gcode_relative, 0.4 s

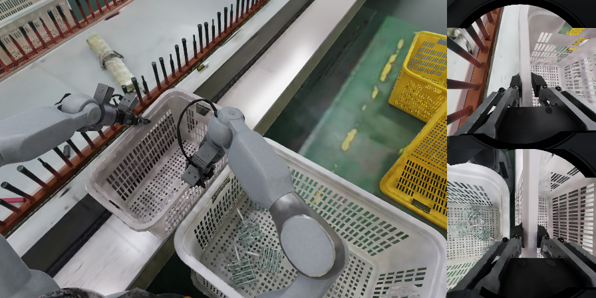R 451 34 259, -26 36 -90, 28 92 29, 20. L 649 284 264, 59 -23 -78, -21 -97 13, 22. Camera 124 -191 1078, 51 16 -84, 31 -95 0

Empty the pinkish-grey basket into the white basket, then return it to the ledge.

T1 G91 G1 X1.1 Y0.4 Z-2.6 A-0.6 B0.2 C-0.1 S0.0
T2 G91 G1 X0.5 Y0.3 Z-3.8 A-0.1 B0.0 C-0.1 S0.0
